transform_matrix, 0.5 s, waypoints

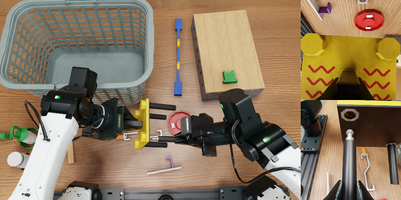R 153 -20 216, 0 86 -52, 100 0 0, 14. L 197 104 211, -3 -70 -71, 100 1 -4, 17. Camera 21 35 895, 34 3 -94, -2 -100 -4
right matrix: 0.006 1.000 0.002 0.153 0.517 -0.005 0.856 -0.020 0.856 -0.004 -0.517 0.216; gripper: 0.014
left matrix: -0.038 0.999 -0.025 0.197 0.712 0.009 -0.702 0.104 -0.701 -0.045 -0.712 0.211; gripper: 0.017

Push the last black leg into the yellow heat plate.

right matrix: -0.006 1.000 0.017 0.152 0.494 -0.012 0.870 -0.016 0.870 0.013 -0.493 0.231; gripper: 0.000
left matrix: -0.039 0.999 -0.026 0.197 0.712 0.009 -0.702 0.103 -0.701 -0.046 -0.712 0.211; gripper: 0.000
